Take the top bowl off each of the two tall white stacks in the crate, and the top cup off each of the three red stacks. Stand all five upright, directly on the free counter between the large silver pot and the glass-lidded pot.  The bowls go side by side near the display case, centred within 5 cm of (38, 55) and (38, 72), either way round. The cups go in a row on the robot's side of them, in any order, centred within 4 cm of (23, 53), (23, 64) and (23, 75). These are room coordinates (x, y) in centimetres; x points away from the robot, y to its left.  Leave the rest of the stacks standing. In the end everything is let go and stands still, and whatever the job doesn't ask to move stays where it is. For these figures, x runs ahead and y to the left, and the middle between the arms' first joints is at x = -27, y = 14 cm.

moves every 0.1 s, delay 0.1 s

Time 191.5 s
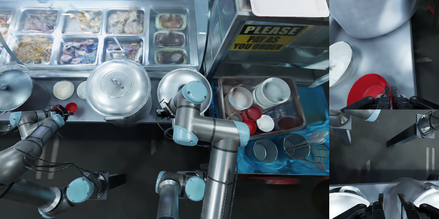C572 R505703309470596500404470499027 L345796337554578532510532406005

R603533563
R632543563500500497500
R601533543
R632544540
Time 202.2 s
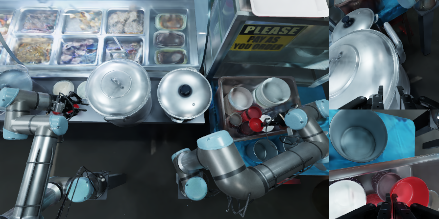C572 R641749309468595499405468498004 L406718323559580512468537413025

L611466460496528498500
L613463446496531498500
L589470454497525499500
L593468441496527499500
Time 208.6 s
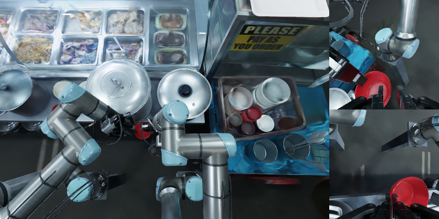C572 R487704291469595499405469498004 L469699287556577471426532441025

L505507496
L505507496
L505507497
L505506497
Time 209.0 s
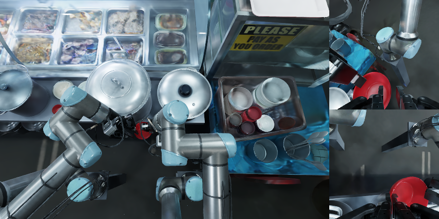C572 R487704291469595499405469498004 L470701286557577472427532440025

L504506498
L504505498
L503504498
L503504498
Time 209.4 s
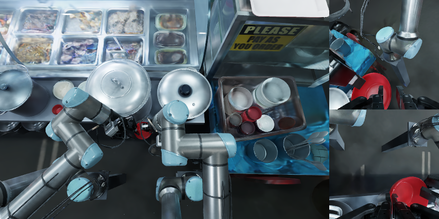C572 R487704291469595499405469498004 L471703285557577472427532440025

L503504498
L503503498
L503503498
L502503499
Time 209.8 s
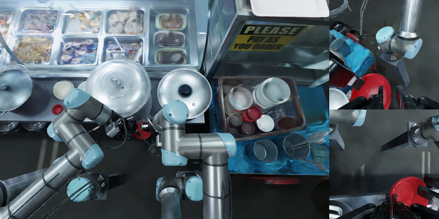C572 R487704291469595499405469498004 L472704285557577472427532440025

L502503499
L502503499
L502503499
L502503499
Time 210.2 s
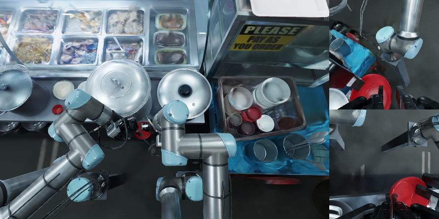C572 R487704291469595500405469498004 L472704284557577472427532440025

L502503499
L501502499500500500474
L501501499500500500474
L500500499500500500474
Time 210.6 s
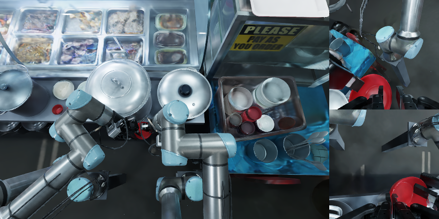C572 R487704292469595500405469498004 L473705284557577472427532440025

hold
L500500500501500500483
L500500500501500500494
L500500500501500500494
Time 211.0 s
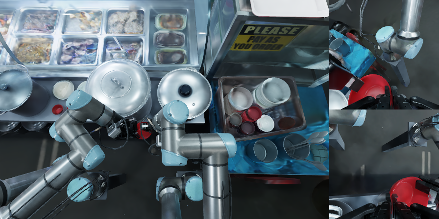C572 R487704292469595500405469498004 L473705284557577472427532440005

L500500500500500500494
hold
hold
hold
R500499500500500500522
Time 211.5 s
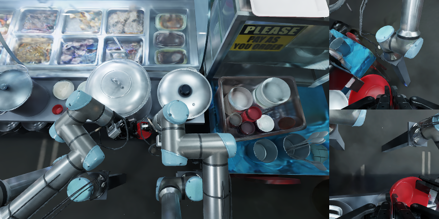C572 R487704292469595500405469498004 L473705284557577472427532440005

R500498500500500500522
R500498500500500500522
R500498500500500500522
R503493500500500500512
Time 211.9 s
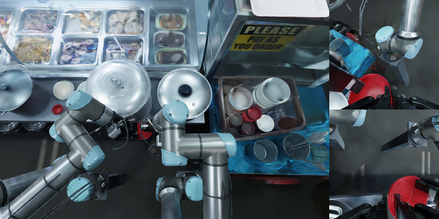C572 R487704292469595500405469498027 L473705284557577472427532440005

R504488500
R506483500
R507479500
R506483500
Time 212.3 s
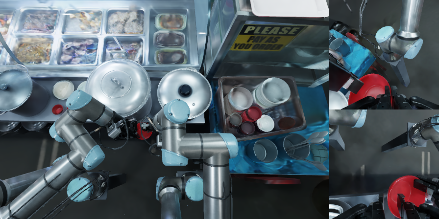C572 R488701291469595500405469498027 L473705284557577472427532440005

R505488500
R503493500
R502497500
hold
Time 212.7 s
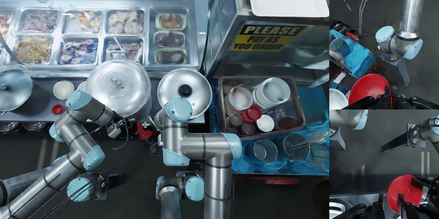C572 R489698291469595500405469498027 L473705284557577472427532440005

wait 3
L497500503500499499495
L488500514501495499495
L474501530502490498495
L456503547504484497494
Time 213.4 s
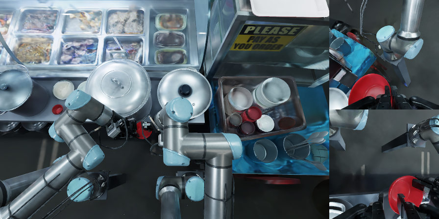C572 R489698291469595500405469498027 L471705286558577474428533438005

L435504563506477496495
L414505573507471495495
L394505578509466495495
L412504560507473496495
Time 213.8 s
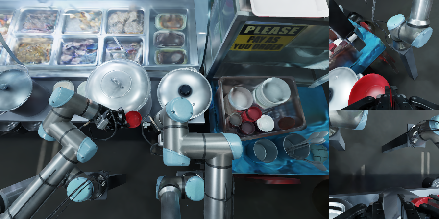C572 R489698291469595500405469498027 L458706299563576487440538429005

L399504556508470497495
L387505550509468498495
L370505545510465499495
L394505533508472499495
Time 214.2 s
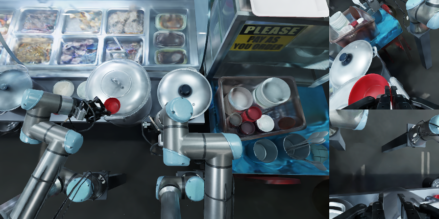C572 R489698291469595500405469498027 L434706314566574509461544419005

L387505524509471500495
L387505515509471500495
L384505507509470501495
L388504500508471501495
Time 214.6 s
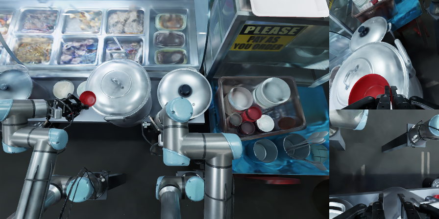C572 R489698291469595500405469498027 L402707322560572534485552416005

L403504494507475502495
L427503493505481502495
L453502493503487501495
L473502495502493501495
